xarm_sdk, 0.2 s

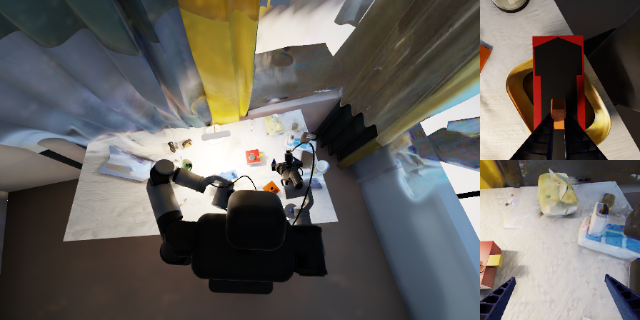R 441 -227 102, 80 11 -59, 15 -99 3, 103. L 142 -19 95, -19 -42 -89, -93 38 2, 14. Camera 42 21 1297, 30 0 -95, 3 -100 1
right.set_servo_cartesian([441.4, -226.9, 101.8, 176.7, -54.0, 11.6])
right.set_gripper_position(850)
left.set_servo_cartesian([142.5, -19.4, 94.9, 178.9, -27.1, -111.8])
left.set_gripper_position(114)

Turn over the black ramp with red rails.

right.set_servo_cartesian([441.5, -226.8, 101.9, 176.5, -54.1, 11.8])
left.set_servo_cartesian([142.5, -19.4, 94.9, 179.0, -27.1, -111.9])
left.set_gripper_position(0)
